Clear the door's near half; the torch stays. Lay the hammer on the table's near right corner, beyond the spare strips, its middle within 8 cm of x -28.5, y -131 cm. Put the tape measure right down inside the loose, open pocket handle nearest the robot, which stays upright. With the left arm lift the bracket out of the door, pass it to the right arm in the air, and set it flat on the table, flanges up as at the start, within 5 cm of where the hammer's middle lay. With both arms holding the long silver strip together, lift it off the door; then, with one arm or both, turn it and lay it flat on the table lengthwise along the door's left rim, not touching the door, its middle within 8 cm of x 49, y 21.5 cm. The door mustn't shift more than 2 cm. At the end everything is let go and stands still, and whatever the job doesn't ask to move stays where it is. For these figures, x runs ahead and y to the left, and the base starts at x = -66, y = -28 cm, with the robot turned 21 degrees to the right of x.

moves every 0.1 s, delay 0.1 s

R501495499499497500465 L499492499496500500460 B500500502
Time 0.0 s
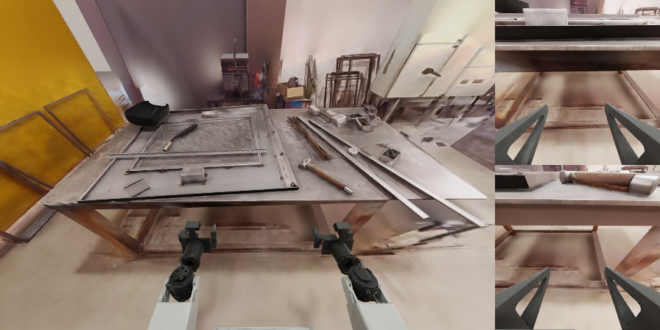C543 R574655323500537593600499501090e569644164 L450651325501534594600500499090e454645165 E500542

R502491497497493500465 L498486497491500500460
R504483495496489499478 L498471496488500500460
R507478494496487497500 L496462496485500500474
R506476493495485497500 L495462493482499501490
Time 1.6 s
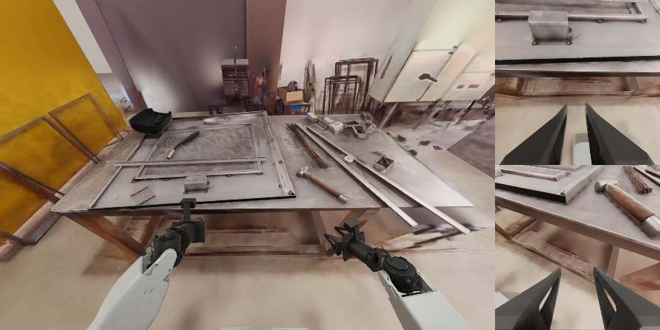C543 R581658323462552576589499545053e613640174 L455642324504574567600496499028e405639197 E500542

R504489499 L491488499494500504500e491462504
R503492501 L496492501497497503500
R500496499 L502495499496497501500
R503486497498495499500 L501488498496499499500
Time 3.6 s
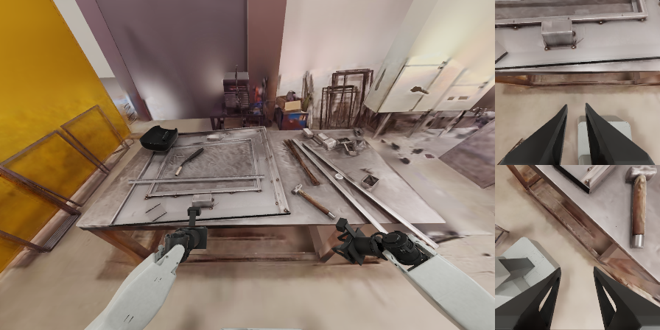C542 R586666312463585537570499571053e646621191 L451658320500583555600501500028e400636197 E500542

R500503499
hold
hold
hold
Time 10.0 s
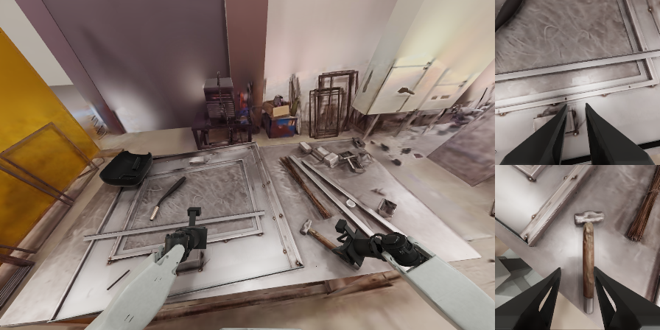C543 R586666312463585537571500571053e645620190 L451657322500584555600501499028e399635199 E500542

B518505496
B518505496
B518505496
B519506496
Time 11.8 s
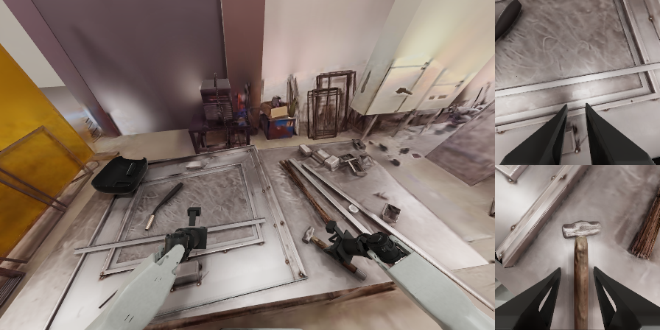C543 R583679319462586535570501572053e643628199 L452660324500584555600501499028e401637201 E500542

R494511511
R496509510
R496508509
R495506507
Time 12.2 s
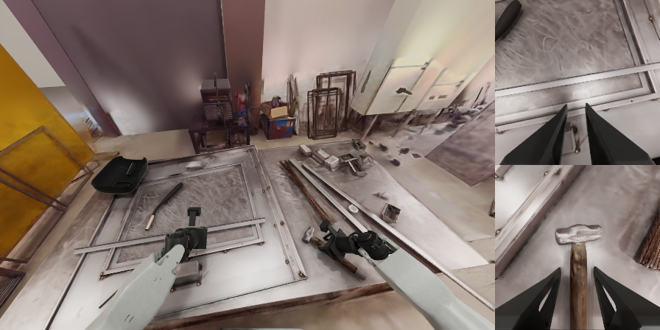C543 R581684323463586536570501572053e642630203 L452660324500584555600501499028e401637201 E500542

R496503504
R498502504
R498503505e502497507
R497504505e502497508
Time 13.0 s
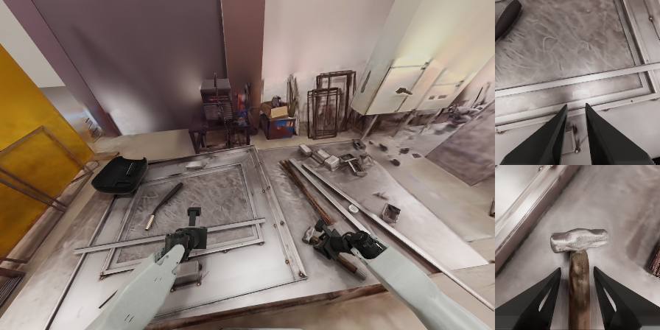C543 R578689325462585536570501571053e640631206 L452660324500584555600501499028e401637201 E500542

R500498501
R500498501
R500498501
R499498501
R499498501
R500498500
R501498500
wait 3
R500499500499499500460
R500499500500499500460
R501498501500500500461
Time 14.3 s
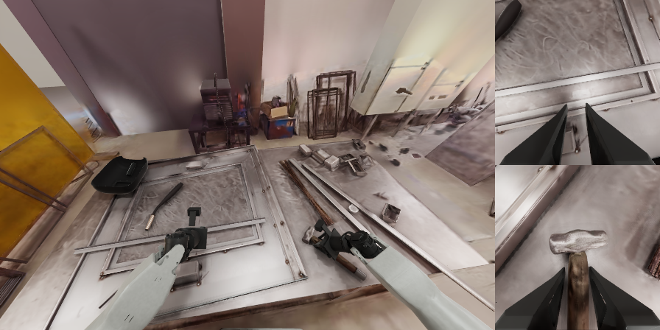C543 R578689326463585537570500572029e640631206 L452660324500584555600501499028e401637201 E500542

R500498499500500500472
R499498500500500500472
R500499500500500500472
R502487500 L494499496500501500500
R503475500 L489500493500502500500
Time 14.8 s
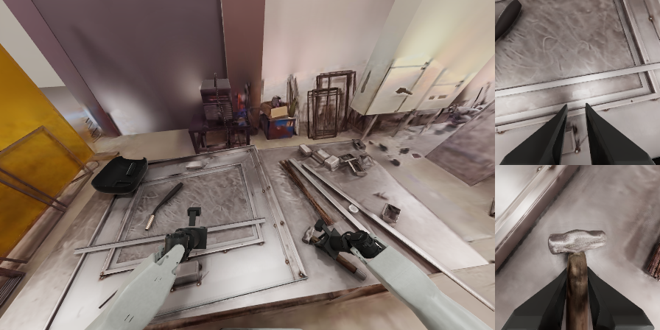C543 R578689326463585536570500571029e641631206 L452660324500584555600500499028e400636201 E500542

R513468504500502500490 L482502488500503501500e456461495
R520463511502503501490 L479502486499504501500e446449498
R522464514504504501490 L478500487500505501500e445444500
R526471513503505500490e516483501 L476501485499505502500e447440498
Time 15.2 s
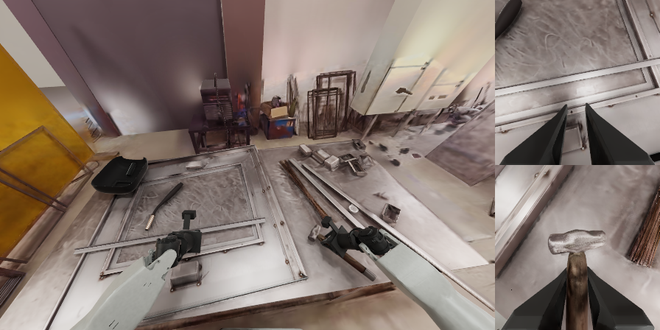C543 R585681326465587535573502568029e644628205 L447661321503583555600499496028e390627199 E500542

R526476510502505501490e516482501 L474502483499505502500e450437498
R528478509501504500490 L476501484499505502500e455438498
R533478514502505499490 L475502483499505502500e460438498
R532480514503506500490 L477503482499506501500e466439497
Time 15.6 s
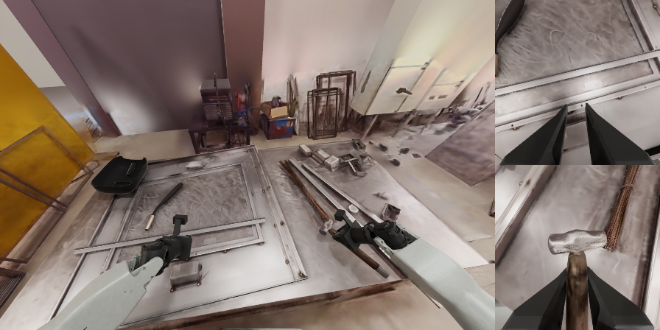C543 R599674329469587538579501561029e649622205 L439661316505583555600500491028e374608198 E500542

R530481513503506501490 L478503483499505501500e473446497
R530485511502505501490e515481502 L480505482499505501500e479452494
R532487512502505501490e517478504 L479505481499505501500e486461488
R535485513502505499490 L479505481498505501500e493472481
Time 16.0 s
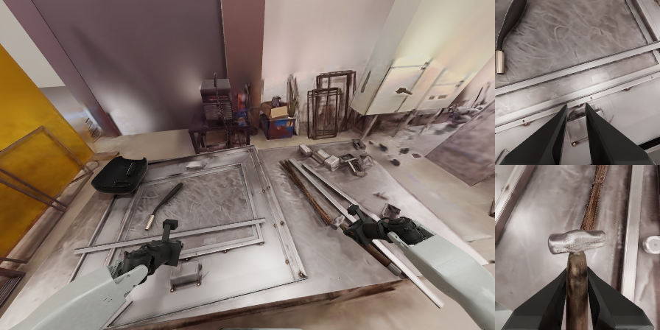C543 R610672331470587540584504554029e652619204 L432662312508583555599500486028e367594195 E500542

R538485517503506498490 L478506480498506501500e500482473
R534488516503506500490 L477507478498506500500e506491465
R531490514502505501490e512483505 L476507478498505500500e510498462
R532489515503505501490e515479506 L476509477498503500500e514502460
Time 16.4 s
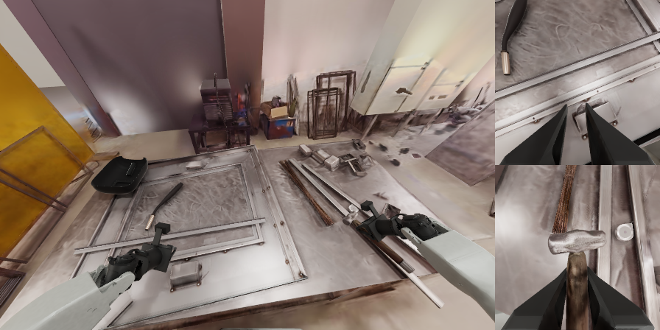C543 R624672335475587543588502547029e655615205 L427661309511583555598501479028e366589189 E500542

R536486516503505499490 L477509477498502500500
R538485517504506498490 L482507481498502500500
R535487517503506500490 L483505484498503500500e518510470
R533487517503505501490e511482510 L482503486499503500500e524520467
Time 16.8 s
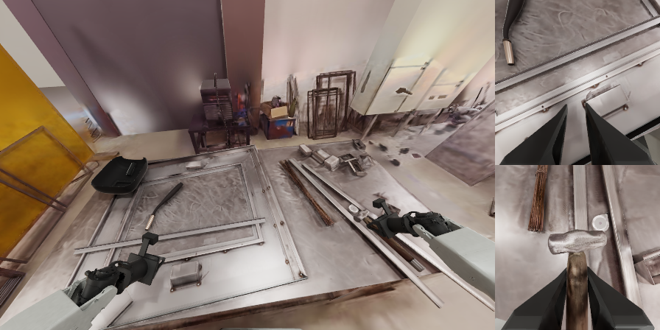C543 R640672338480587545592501538029e659610207 L418665301514585551596501473028e372590175 E500542

R533486518503505500490e513479511 L480501488500502499500
R537482519504505498490 L480502487500502500500
R540481522505506498490 L481502488500503500500e522514476
R535483520504506500490 L482502488e523515478
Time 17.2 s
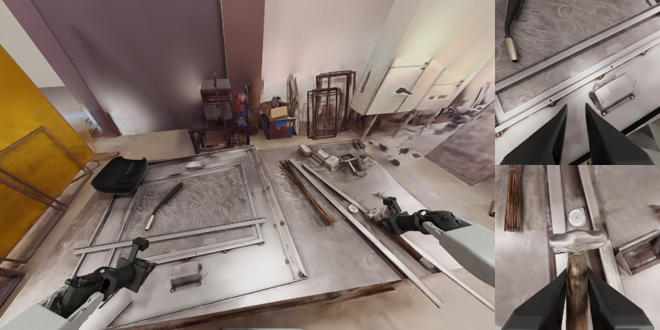C543 R653672342484587546595501531029e662606210 L411664297517584551594501467028e379596165 E500542

R535485518503506500490e509483513 L481503487499501499500
R535484519503505500490e511480514 L482501488500503500500
R537481519504505499490 L480500490500503501500e518510486
R541478523505506498490 L482502489500502500500e519511486
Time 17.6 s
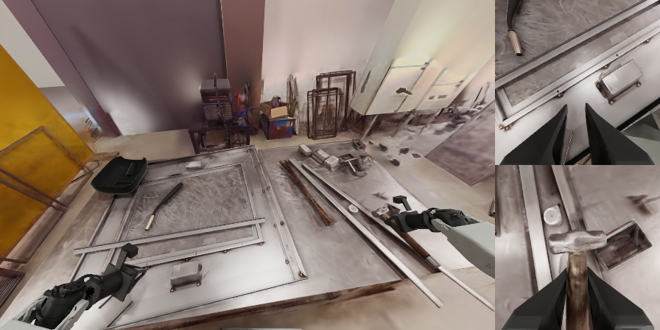C543 R666674344487588546597502522029e663603213 L403665292518585550593502463028e386599159 E500542

R538480522505506499490 L483503487500502499500
R535483520504505499490e506487516 L482500489500503500500
R535482520504505500490e506486517 L481500489500503500500e513506491
R539479521503506499490 L482502488500503500500e515508491
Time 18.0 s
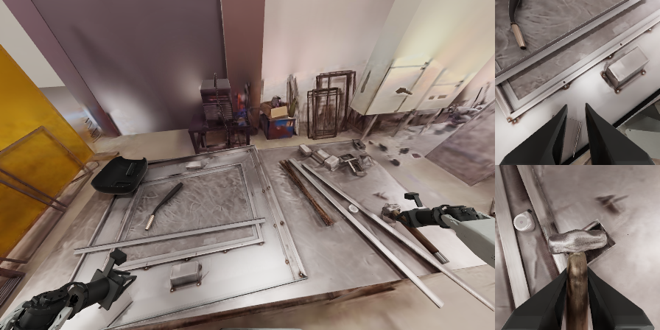C543 R678674347491588548599502515029e664602218 L398666288521585549591501459028e390602155 E500542

R541476523504507498490 L483503488500502500500
R539476523505506499490 L483502489500502500500
R537480522505506500490 L481500489500503500500e510505495
R535484520504506500490 L482501488500503500500e513508495
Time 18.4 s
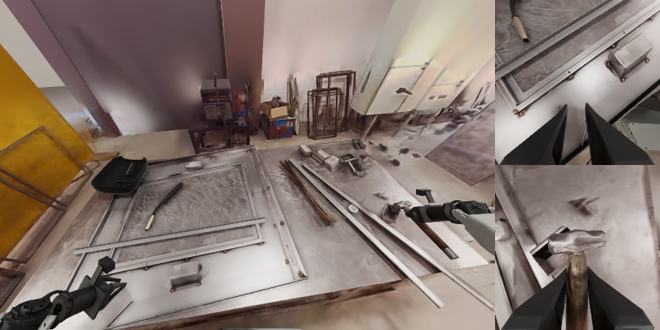C543 R693673352497587548600500506029e664601224 L391668284523585547590500455028e394603152 E500542

R536484520504506499490e499494523 L482503488500502500500
R536482521504506500490e499493525 L483501490501504500500
R537477522505506500490 L482499490500504500500e510508499
R539482523505506499490 L481501488499503500500e513513499
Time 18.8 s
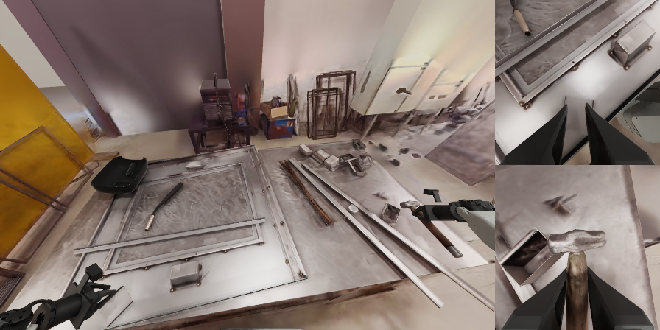C543 R708675355501588547600501497029e662602234 L383669278526585545586500449028e398605150 E500542

R535493522505505499490 L481501489501502500500
R527502519504505500490 L484500490501503500500
R513511516504503501490 L483501488499503500500e510511502
R502512514504500501490 L485501490499503500500e514518504
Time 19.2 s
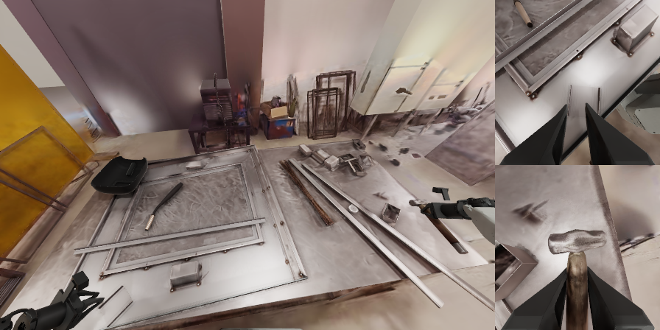C543 R719680358506587548599499490029e658604243 L376670272528586542584499445028e401608150 E500542

R499510512504499501490 L486499496502501500500
R501506510503500500490 L491499496501502499500
R503498510503500499490 L493499495e512515505
R503492511504500499490 L491499495e516521508
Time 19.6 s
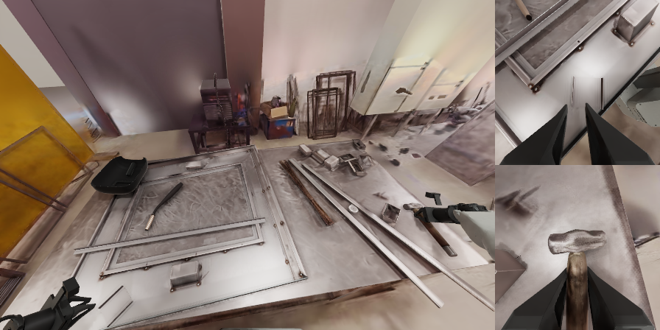C543 R718688359505587548600500491029e654607249 L372671270530586541582499443028e404613151 E500542

R503492510503500500490 L492498499502501500500
R502493508 L494499498
R502494507 L493500494e513516508
R501496506 L492499496500502501500e517522511
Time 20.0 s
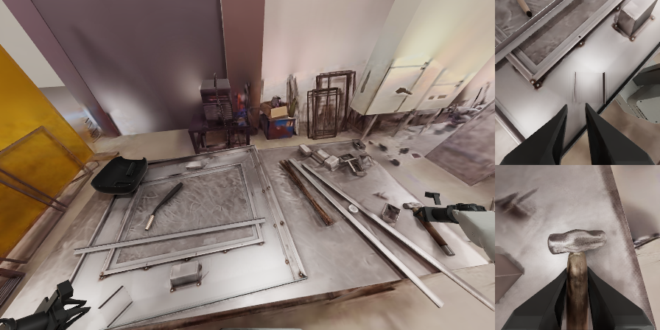C543 R719688360504587550600500490029e653607251 L369671268531586541581499442028e408619153 E500542

R501497506 L493498500
R500498505 L497500499
R499498504 L497500496500501499500e509511508
R499497504 L497499498e509511508
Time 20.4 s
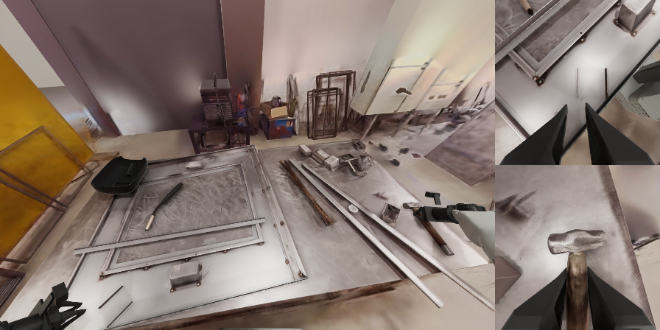C543 R719689360504586550600501490029e652607252 L367671267531586541580499441028e412624156 E500542

R499496504 L499498503
R500496503 L502498503
R500496503
R500496503
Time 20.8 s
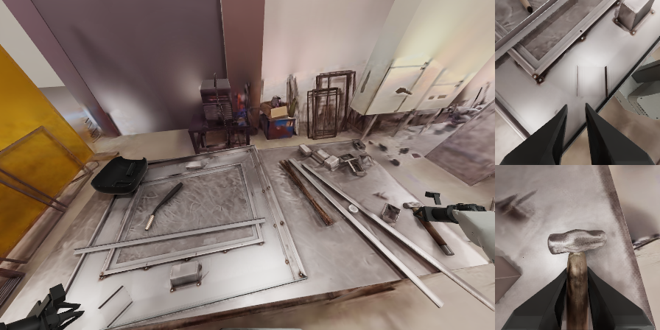C543 R719689360504586550600501490029e652607252 L366671268531585543581500441028e413626157 E500542

R500496503
R499497503
R499497502
R500497502
R500497502
R499498502
R499497501
R500498500
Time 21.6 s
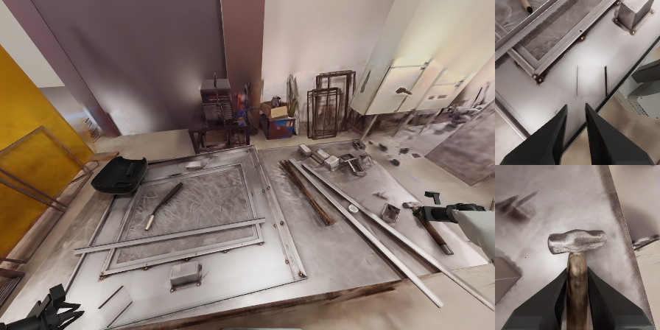C543 R719689361505586551600500491029e652608252 L366671268531585543581500441028e413626157 E500542

R499498500
hold
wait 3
R500499500500500500535
R501499500500500500535
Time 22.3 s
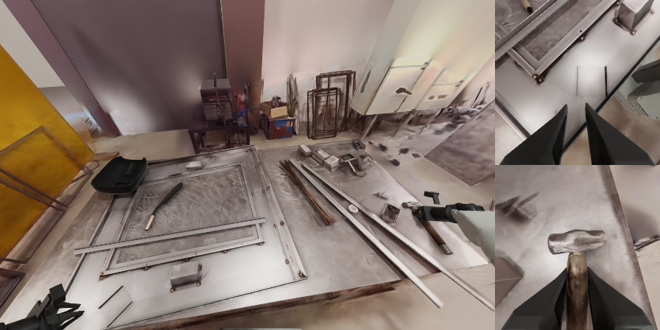C543 R719688361504586551600501491033e652608252 L366671268531585543581500441028e413626157 E500542

R501499499500500499531
R501502497499500499510
R501503496
R501503495
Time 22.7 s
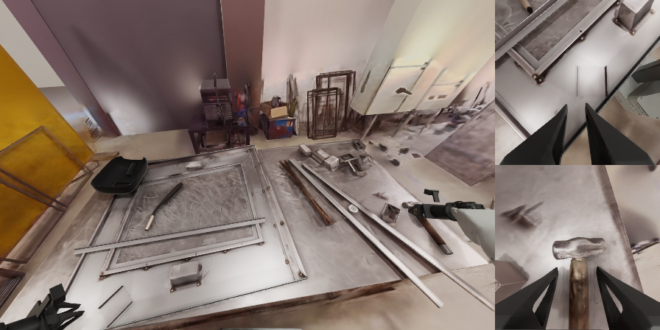C543 R719687363504585553600500491063e652607252 L366671268531585543581500441028e413626157 E500542

R500501498
R500489499
R500475500
R496459498
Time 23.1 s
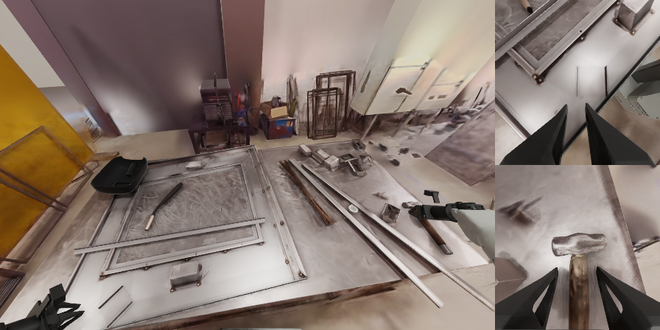C543 R717685363503585552600501492063e655606249 L366671268531585543581500441028e413626157 E500542

R494449495500499499500
R481464490500493499500
R471483488499488498500
R469497488499488499500
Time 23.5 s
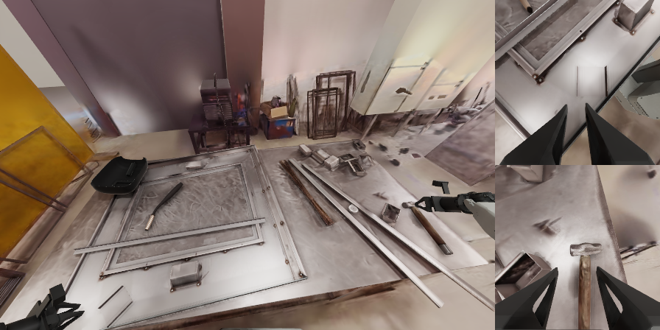C543 R713669362502584554600500496063e661602239 L366671268531585543581500441028e413626157 E500542

R464504489499489500500
R462502491500489501500
R464501491500489500500
R468498491500490499500
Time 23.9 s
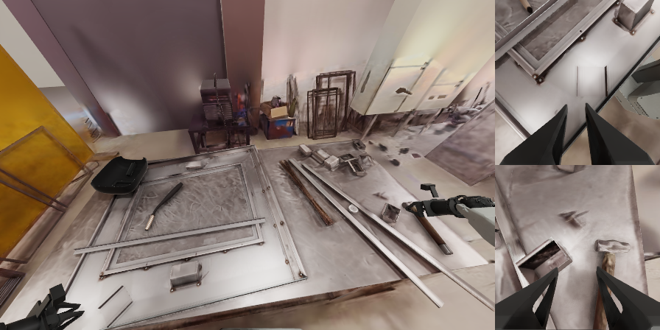C543 R696671358492585552599501514063e664599230 L366671268531585543581500441028e413626157 E500542

R466498491500490500500
R465499491500490500500
R465501491500489500500
R464501490500489500500
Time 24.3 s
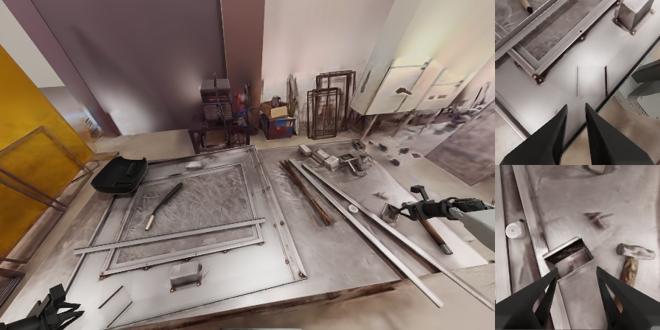C543 R683671355485585551596500527063e667596225 L366671268531585543581500441028e413626157 E500542

R465499491500490500500
R465500491500489500500
R465500492500489500500
R468499493500490500500
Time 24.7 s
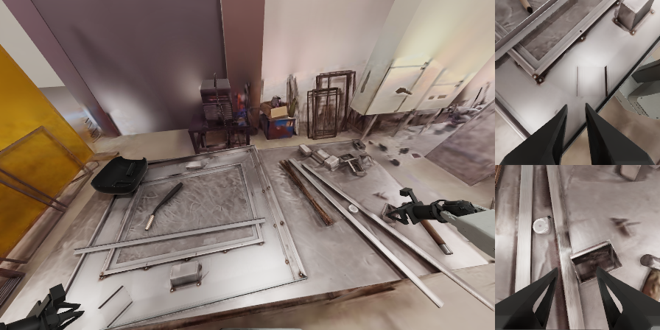C543 R670671352478584549592501539063e668594222 L366671268531585543581500441028e413626157 E500542

R479499495500494499500
R483499495500495499500
R484499495500495500500
R485499496500495500500
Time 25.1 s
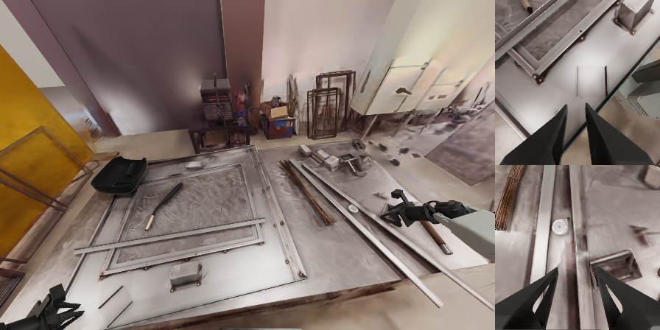C543 R660671350473584547588501548063e668592221 L366671268531585543581500441028e413626157 E500542

R487499497500496499500
R488499497500496500500
R491498498500497500500
R493498498500497500500
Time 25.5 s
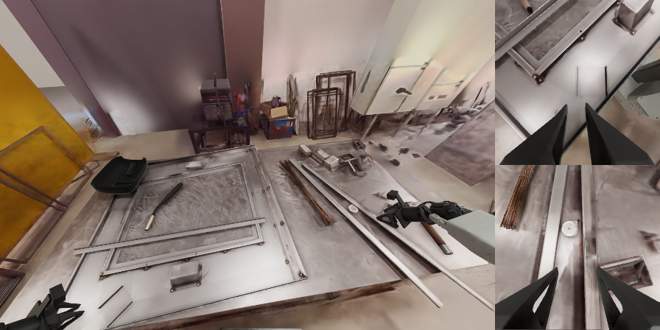C543 R656671349471584546585501552063e669592221 L366671268531585543581500441028e413626157 E500542

R493498498
R492498498500497499500
R493498498
R496498499
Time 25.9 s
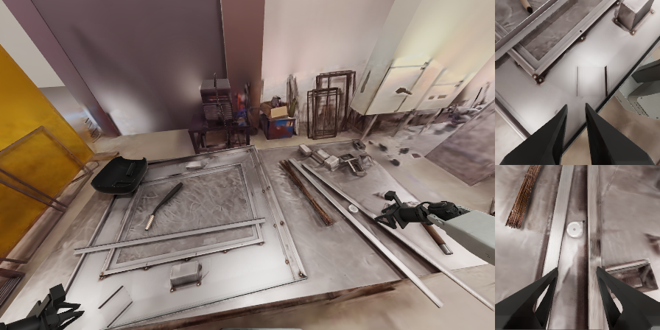C543 R653672349470584545584501555063e669592221 L366671268531585543581500441028e413626157 E500542

R499498500
hold
hold
R500498500
R500498500
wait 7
R494502509
R488507518
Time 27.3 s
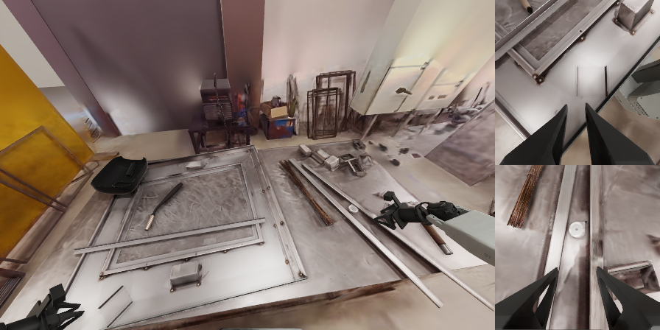C543 R653672348471585544583499556063e668594222 L366671268531585543581500441028e413626157 E500542

R480508529
R474509533502501503500
R476507532502501503500
R481509527
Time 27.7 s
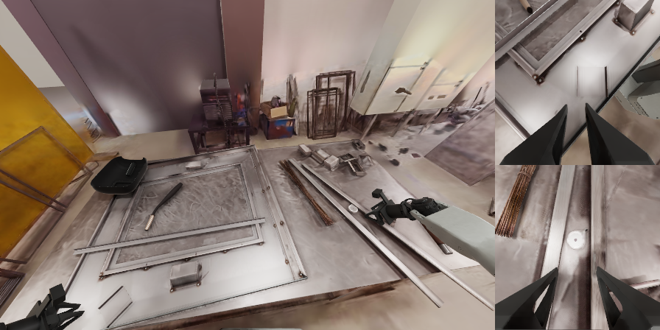C543 R647677357471585544583499555063e663602228 L366671268531585543581500441028e413626157 E500542

R486510522
R489510517
R491507514
R492505512
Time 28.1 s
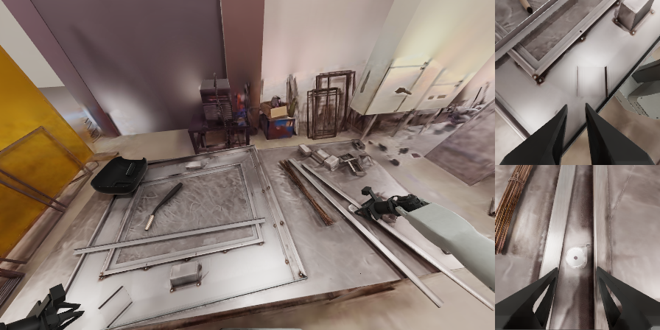C543 R642682364471584545584500555063e658609234 L366671268531585543581500441028e413626157 E500542

R493504509
R493503507
R495503506
R495504505
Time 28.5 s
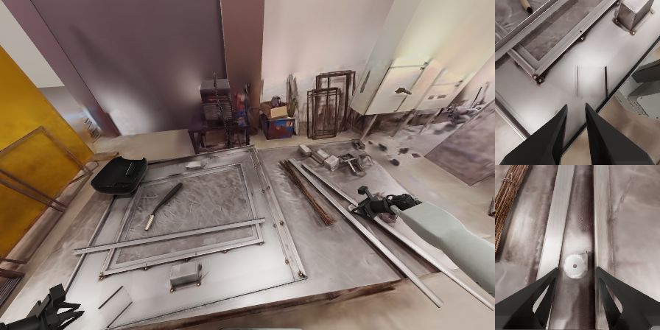C543 R641685367471584545584500555063e655611237 L366671268531585543581500441028e413626157 E500542

R495505505
R495505505
R495502504
R496500503
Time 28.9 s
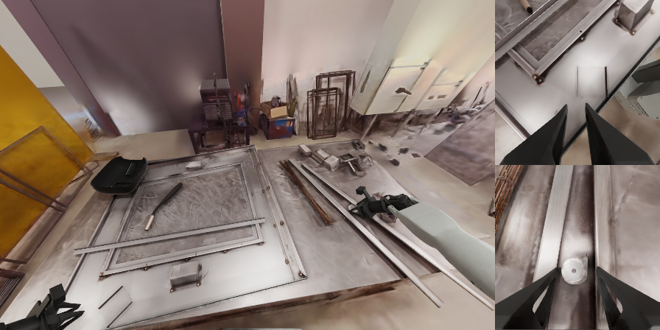C543 R640686368471584545584500555063e654613238 L366671268531585543581500441028e413626157 E500542

R497500501
R497501501
R497501501
R497501501
R497500500
R498500499
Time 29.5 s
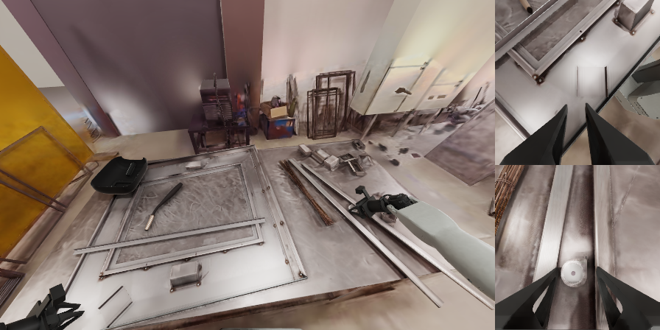C543 R640686369471584546584500555063e653613239 L366671268531585543581500441028e413626157 E500542

hold
R498499500
R498499500
R499498500
hold
R500499500500500500486
R500499500500500500486
R500498500500500500493
R502496501
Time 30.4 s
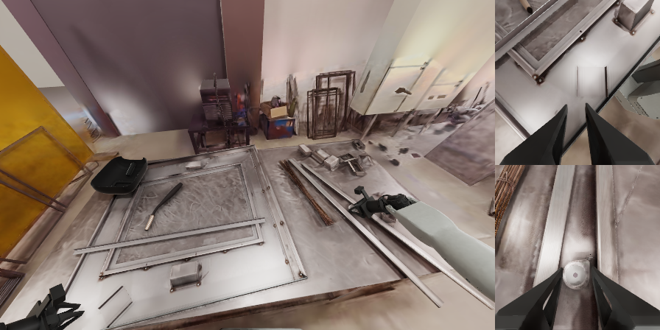C543 R639687369470584545584500555048e653613239 L366671268531585543581500441028e413626157 E500542

R503497500
R502497500
R500500499
R499503499
R499503499
hold
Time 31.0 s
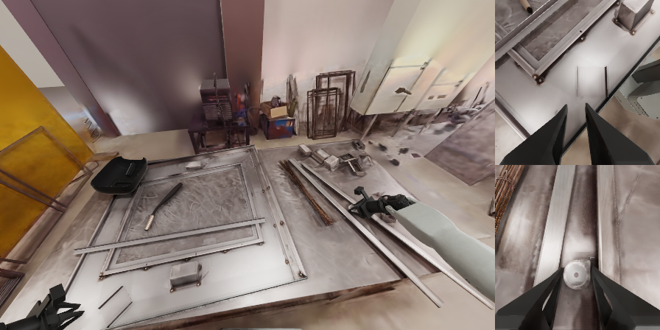C543 R639688369470584545584500555048e653614239 L366671268531585543581500441028e413626157 E500542

hold
hold
R500499499500500500481
R500499500500500500481
R500499500500500500489
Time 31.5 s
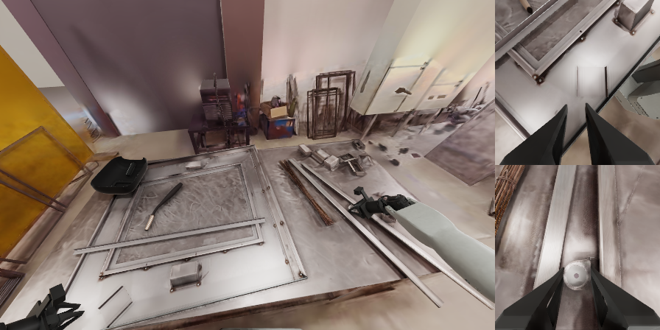C543 R638688368470584545583500555041e653614239 L366671268531585543581500441028e413626157 E500542

R500498500500500500489
R500498500500500500489
R501488500
R502478499
R511466498497499497490
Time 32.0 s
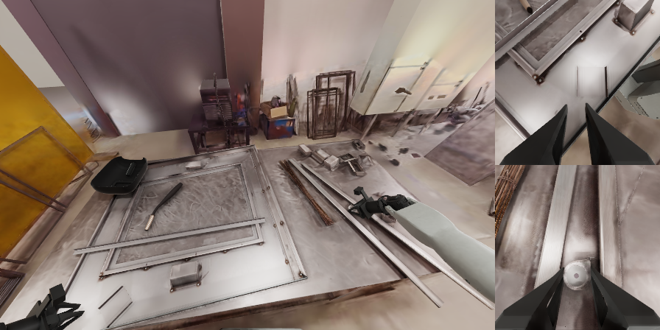C543 R637686368470584544583501555041e654612239 L366671268531585543581500441028e413626157 E500542

R524456497494498494490
R535457499494497492490
R540461502495497492490
R532473501496498494490
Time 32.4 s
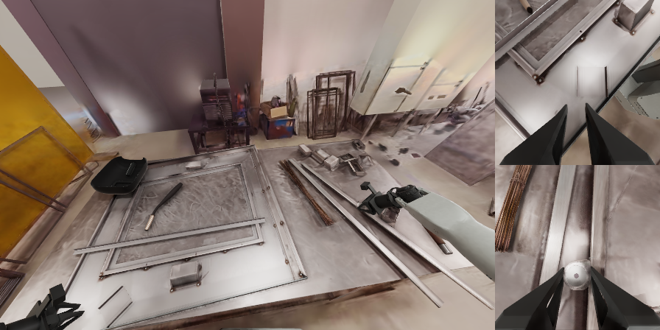C543 R647674365475590535581500559041e659604240 L366671268531585543581500441028e413626157 E500542

R533484497494499494490
R535490494492498493490
R532492495493498494490
R534488500496498494490
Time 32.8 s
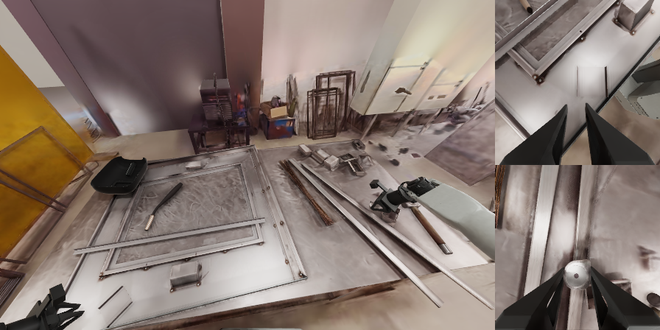C543 R658673362482595523579500561041e662598243 L366671268531585543581500441028e413626157 E500542

R536487499496498494490
R535490498495499494490
R522491500498500497490
R515492501499499498490
